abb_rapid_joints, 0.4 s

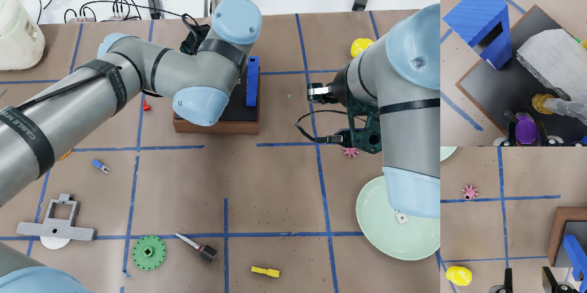R joints 94 -99 115 -132 -91 -177, 508 -214 290, 42 0 -91, -1 100 0, 33. L joints -114 -122 -82 -58 105 -65, 622 14 138, 20 18 -96, 66 -75 0, 23. Camera 177 -28 802, 42 4 -91, -1 -100 -5
T_ROB_R: MoveAbsJ [93.9,-98.9,115.5,-132.2,-91.4,-177.4], vmax, fine, tool0;
T_ROB_R: g_MoveTo 33.0;
T_ROB_L: MoveAbsJ [-114.3,-122.3,-82.1,-58.4,104.5,-64.5], vmax, fine, tool0;
T_ROB_L: g_MoveTo 23.4;

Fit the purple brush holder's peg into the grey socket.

T_ROB_R: g_MoveTo 33.6;
T_ROB_L: MoveAbsJ [-114.3,-122.5,-82.7,-57.5,104.5,-64.5], vmax, fine, tool0;
T_ROB_L: g_MoveTo 12.5;
